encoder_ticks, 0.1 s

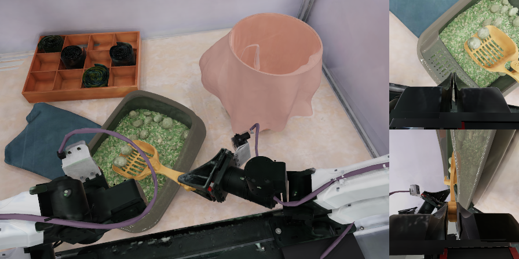R joints 68 59 5 37 18 91, 131 -22 120, 61 74 -28, -14 -24 -96, 16. L joints -76 63 38 -60 -48 -89, 140 171 97, 73 12 -68, 22 -97 7, 0. Camera -113 4 716, 52 -10 -85, -19 -98 0
2825,2717,2102,2467,2248,3085,16,1186,2764,2479,1367,1506,1038,0

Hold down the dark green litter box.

2834,2693,2118,2509,2257,3080,0,1186,2788,2446,1376,1552,1033,0
